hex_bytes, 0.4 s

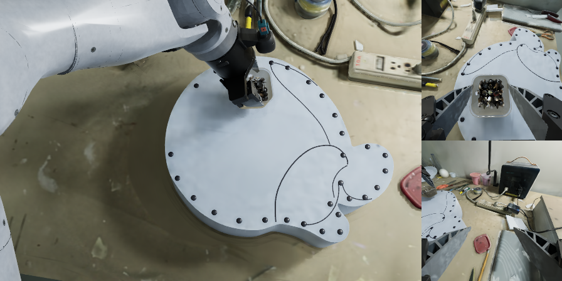R 451 642 164, -14 58 80, 98 -4 19, 82. L 75 703 330, 47 88 -6, 7 -10 -99, 67. Camera 852, 0 95 32, 100 0 0

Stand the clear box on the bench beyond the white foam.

80080080080080080001678731962793B84963643A
